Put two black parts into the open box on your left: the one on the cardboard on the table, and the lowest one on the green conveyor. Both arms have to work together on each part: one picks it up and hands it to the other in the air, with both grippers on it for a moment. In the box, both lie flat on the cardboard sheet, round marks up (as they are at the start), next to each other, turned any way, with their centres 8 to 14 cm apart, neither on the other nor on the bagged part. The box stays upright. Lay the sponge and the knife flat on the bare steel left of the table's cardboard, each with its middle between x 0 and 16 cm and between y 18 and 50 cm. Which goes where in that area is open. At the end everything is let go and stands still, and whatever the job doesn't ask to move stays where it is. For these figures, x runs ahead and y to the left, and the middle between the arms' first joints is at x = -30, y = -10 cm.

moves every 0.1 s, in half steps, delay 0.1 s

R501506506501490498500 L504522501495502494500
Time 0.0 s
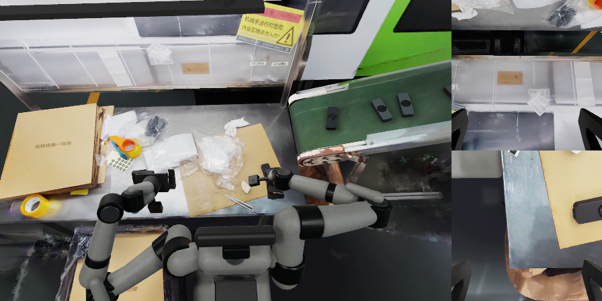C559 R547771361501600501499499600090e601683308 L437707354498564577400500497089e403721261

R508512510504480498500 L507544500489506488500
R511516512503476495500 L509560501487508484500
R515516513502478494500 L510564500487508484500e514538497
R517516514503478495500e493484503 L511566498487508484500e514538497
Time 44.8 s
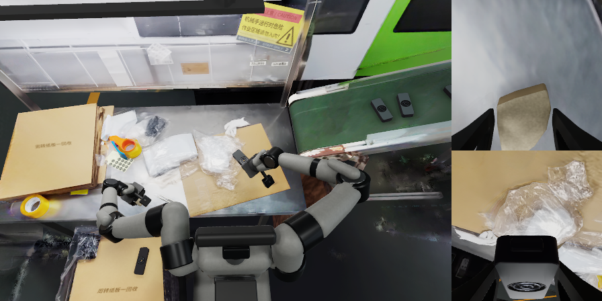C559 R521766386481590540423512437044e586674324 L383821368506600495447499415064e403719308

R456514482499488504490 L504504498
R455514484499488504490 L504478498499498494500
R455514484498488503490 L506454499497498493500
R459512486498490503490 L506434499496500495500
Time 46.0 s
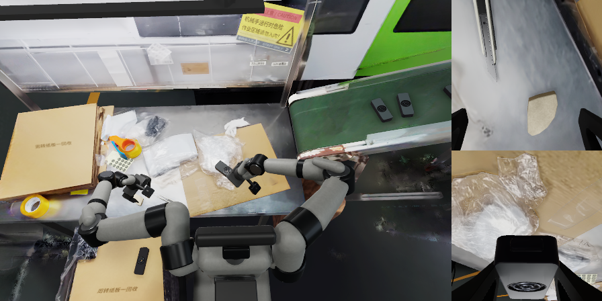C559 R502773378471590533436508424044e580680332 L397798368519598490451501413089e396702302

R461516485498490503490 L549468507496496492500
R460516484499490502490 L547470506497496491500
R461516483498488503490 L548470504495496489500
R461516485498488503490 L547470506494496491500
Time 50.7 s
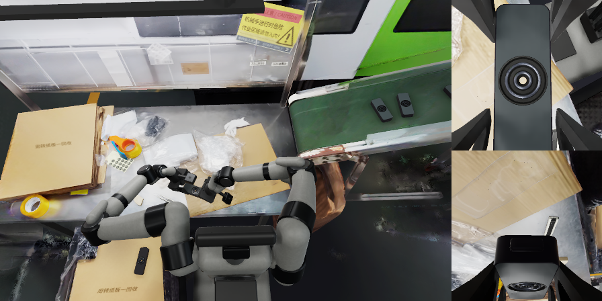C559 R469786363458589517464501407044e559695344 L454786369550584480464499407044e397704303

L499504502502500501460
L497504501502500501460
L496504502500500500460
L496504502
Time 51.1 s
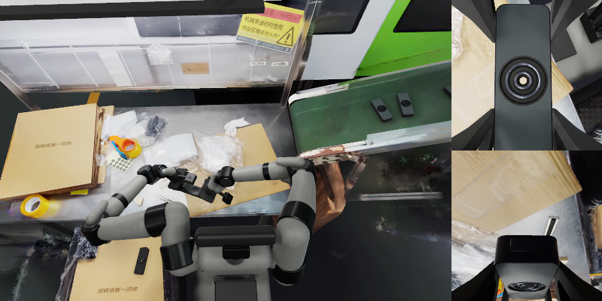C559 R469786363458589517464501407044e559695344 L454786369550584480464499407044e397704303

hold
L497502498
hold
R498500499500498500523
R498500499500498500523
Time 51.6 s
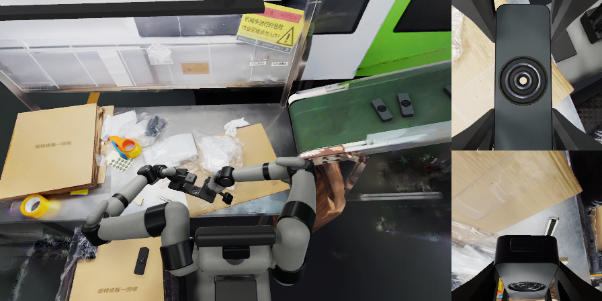C559 R469786363459590517464501407045e559695344 L454786369551584480464500407044e397705303

R498500499500500500520
hold
hold
hold
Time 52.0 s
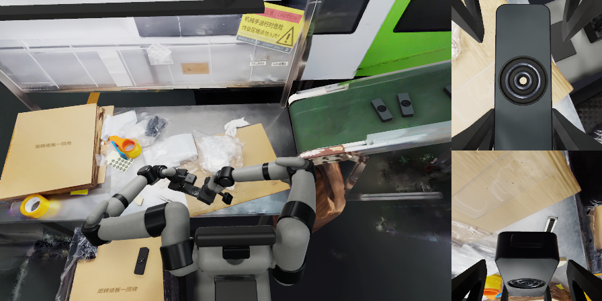C559 R468786362458589516465501406065e559695344 L454787368550584480464499407044e397704302

hold
R508486498 L483500507502492501490
R514474497 L464500514500484500490
R521462495500500500526 L443504512500478500490
R527460499500500500526 L435508506502476501490
R532456500500502500514 L442510489500478500490
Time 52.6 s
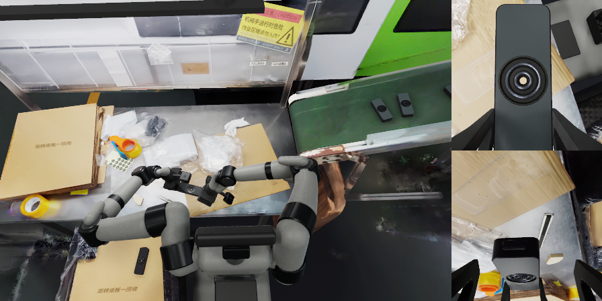C559 R471780361458589516465501406089e562690343 L445787370553584487476500403044e396701300

R537456496 L443512480500478500490e489476473
R544454499498508499500 L447516471499476502490e489470473
R549452503498514499500 L456520458497478501490
R553454508501518498500 L465520449497480498490
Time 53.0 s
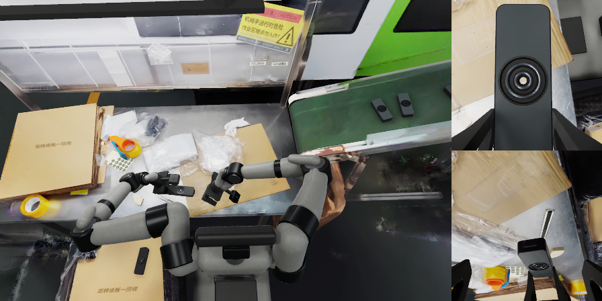C559 R478771360459589517461499408090e569683339 L434790366554584496492500400044e394695296

R555458509501520498500 L463516452498478499490
R551460511502520501500 L463514455500478500490
R548462511502520501500 L465514456500480500490
R542464510502518501500 L465516456500478500490
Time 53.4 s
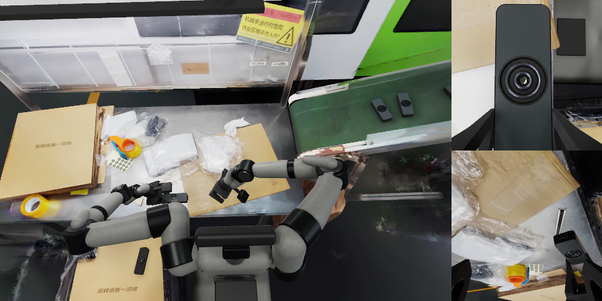C559 R489764361462590522449500414090e577676333 L426793358554584504508500400044e394688293

R539466507503516499500 L464516458500478500490
R536468508502514501500 L457516453498476499490
R534468507502514501500 L452518450498474499490
R525476505500512500500 L455518456499478502490
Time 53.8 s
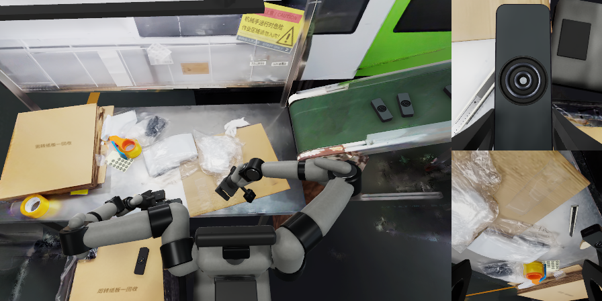C559 R496759362465590526441500420090e582671327 L418796349553584513524500403044e394684291

R519478504502510501500 L459516457499478502490
R519480504502508501500 L456516458500474500490
R519482504500508500500 L456516458499478502490
R512488504 L460516460499480502490
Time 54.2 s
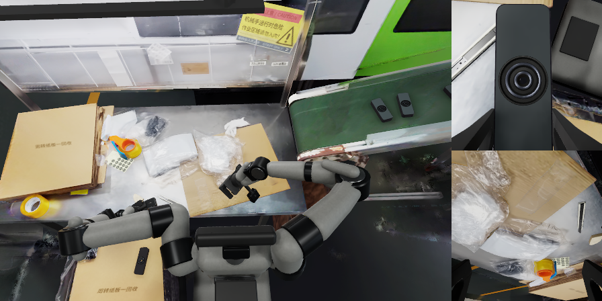C559 R500755363466590528436500423090e585668323 L409800340550584520539499408044e395682290

R507488500502504501500 L463512465500478500490
R506492499 L455518456499476502490
R504496501 L455518452499478502490
L457518456500478500490
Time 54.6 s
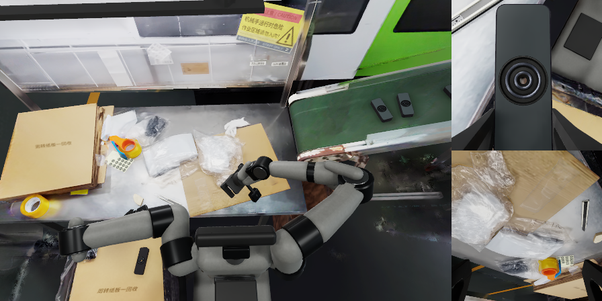C559 R501754363467590529435500424090e585667321 L402803333546584528552500415043e395682290

L459516457500478500490
L459518457499476502490
L462518457498476499490
L459518457500476500490
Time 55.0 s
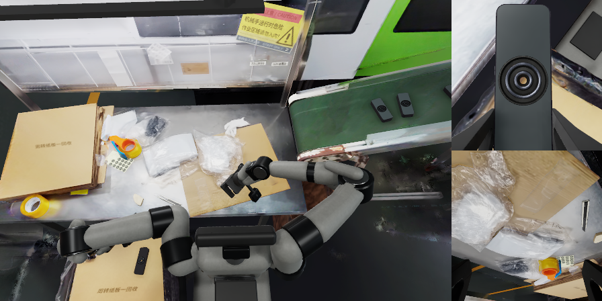C559 R501754363467590529435500424090e585667321 L393806324541584535565500424043e395685289

L457518456500478500490
L466520454498478499490
L463520455498478499490
L463520455500476500490
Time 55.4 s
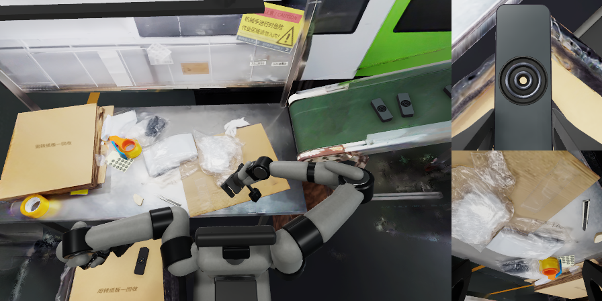C559 R501754363467590529435500424090e585667321 L384809316535584541576500435043e394689288

Re494490498 L463520455500476500490
Re494490498 L464522453500478500490
L463522455498478499490
R499504497 L466524454498478499490
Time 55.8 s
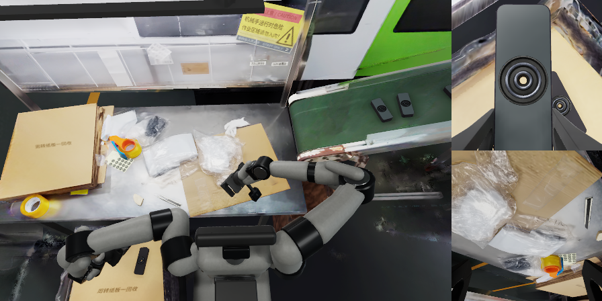C559 R501753364467589531434502425090e585666321 L375812308527584547586501449043e394695287

L470528455498478499490
L472534456497478498490
L473536455498478496490
L476540461499478497490
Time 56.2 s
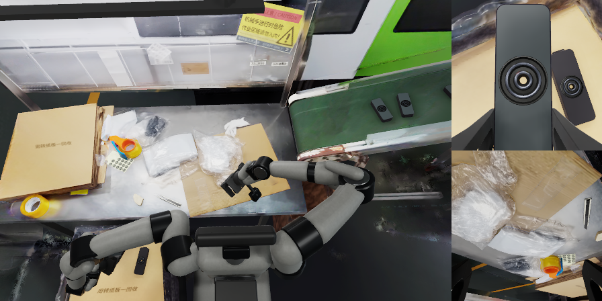C559 R501753363467589530435501424090e585666321 L367818300519584550593501464043e394703284

L478546465499478497490
L485554475499478497490
L490558476498478499490
L498568482498478499490
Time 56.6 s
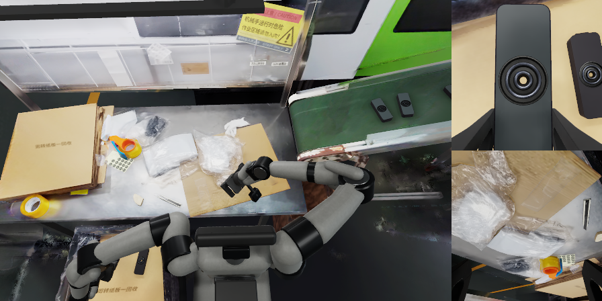C559 R501754363467589530435501424090e585666321 L362827295511584553598501478043e396713281

L499576484499478497490
L502580487499478497490
L506558485498484496490e514546469
L512548486498492496490e513538470
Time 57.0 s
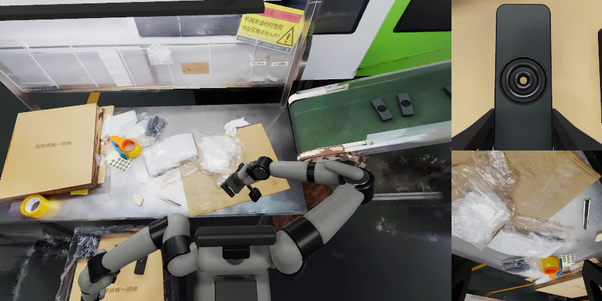C559 R501754363466589530434501424090e585666321 L360840295503583555600501493043e400725276

L507546483
L503540485
L513536492
L512520494498500496523
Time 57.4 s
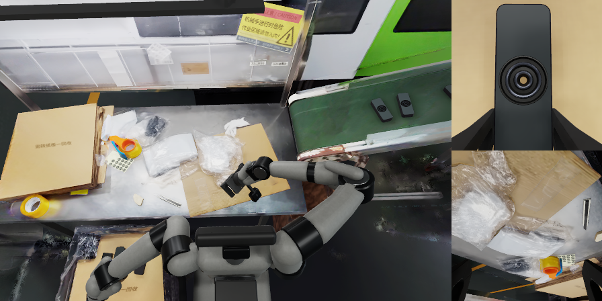C559 R501754363466589530434501424090e585666321 L361847293503584554600501493043e403732273

L504506498498500499523
L502502501500502500521
hold
hold
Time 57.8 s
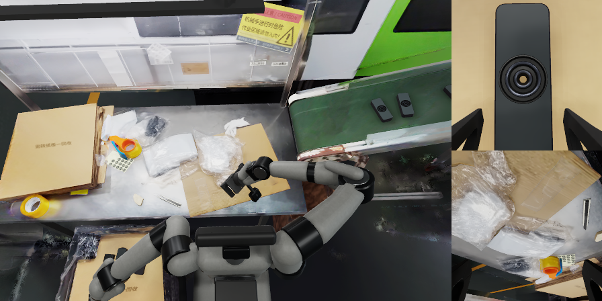C559 R501754363466589530434501424090e585666321 L361848292503584554600501493065e404733272

hold
hold
L502482501
L503464499
L494440501
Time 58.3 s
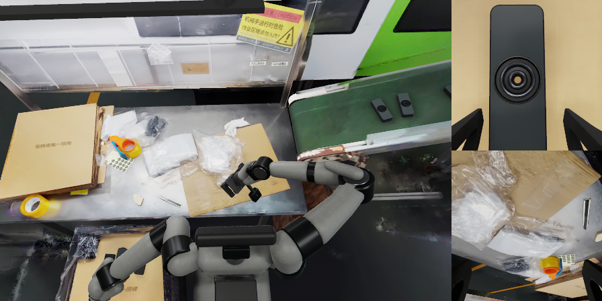C559 R501754363466589530434501424090e585666321 L363846293506584554600498492065e402729274

L483424500
L484424501501500503526
L486436503501500503526
L491448503501498503514
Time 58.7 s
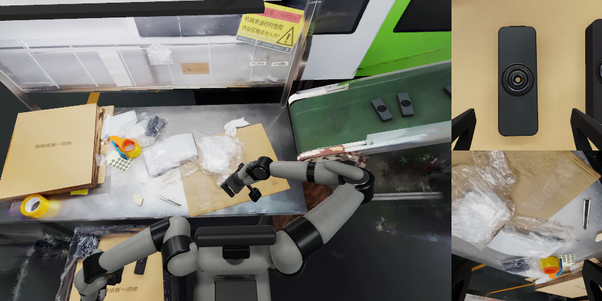C559 R501754363466589530434501424090e585666321 L362833291506585553600498492089e396717277

L493458507
L493466510
L492470509
L494476505
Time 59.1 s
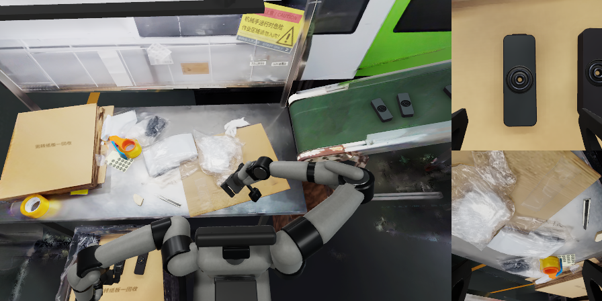C559 R501754363466589530434501424090e585666321 L362826292505584553600498492089e395711280

L495480504
L495484507
L495484507
L494484505
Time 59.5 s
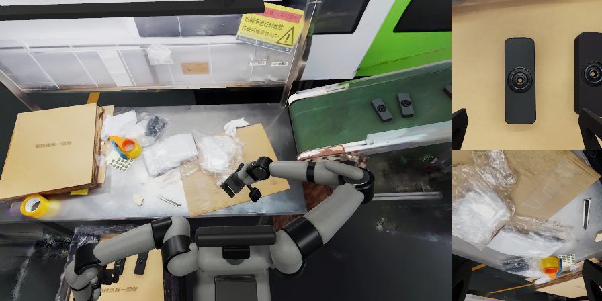C559 R501754363466589530434501424090e585666321 L362823292506585553600498492089e394708281

L495484504
L495486504
L497490505
L497494505
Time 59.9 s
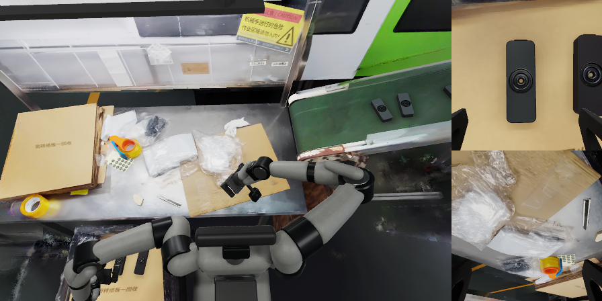C559 R501754363466589530434501424090e585666321 L362821292505585553600499492089e394706282

L497496505
L498496503
L498496503
L498496503
L496498502
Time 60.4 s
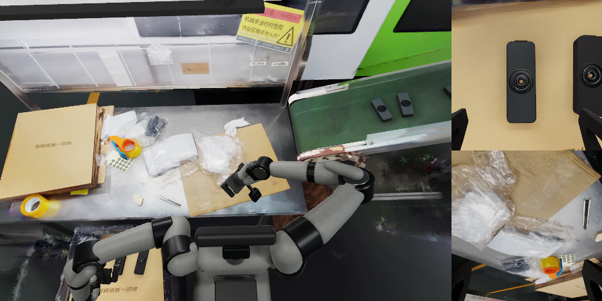C559 R501754363466589530434501424090e585666321 L362821292505584553600499493089e394706282

hold
hold
hold
hold
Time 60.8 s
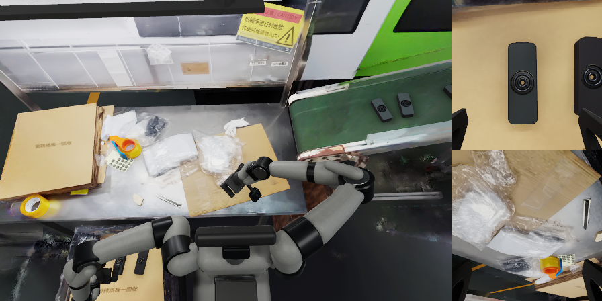C559 R501754363466589530434501424090e585666321 L362821292504584554600499493089e394706282

hold
hold
hold
hold
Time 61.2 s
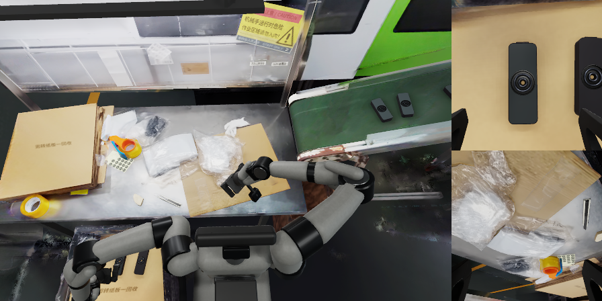C559 R501754363466589530434501424090e585666321 L362821292504584554600499493089e394706282

hold
hold
hold
hold
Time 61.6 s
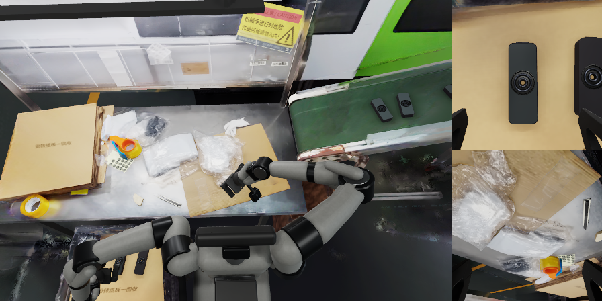C559 R501754363466589530434501424090e585666321 L362821292504584554600499493090e394706282

done
